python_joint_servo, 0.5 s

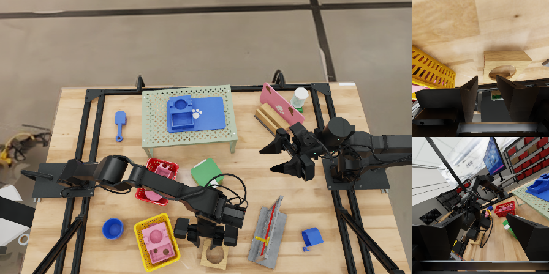R joints -8 39 18 18 -23 32, -25 -162 257, -25 97 -4, 82 19 -54, 79. L joints -18 139 116 -63 29 -99, -230 24 53, -49 8 -87, -17 -99 0, 33. Camera -308 7 1020, 43 0 -90, -2 -100 -2
right.servo_j([-0.141, 0.678, 0.320, 0.316, -0.403, 0.564])
right.gripper.move(0.079)
left.servo_j([-0.316, 2.418, 2.028, -1.094, 0.512, -1.731])
left.gripper.move(0.033)

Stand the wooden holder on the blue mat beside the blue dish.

right.gripper.move(0.080)
left.servo_j([-0.343, 2.466, 2.021, -1.038, 0.511, -1.741])
left.gripper.move(0.029)
